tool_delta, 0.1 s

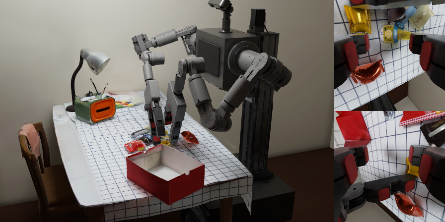R -40 788 1773, 16 74 -65, -18 67 72, 106. L 18 804 1892, -12 88 45, -18 -47 87, 106. Camera 851, 0 34 94, 100 0 0

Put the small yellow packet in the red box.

R499500500500500500500 L502500500499500500500
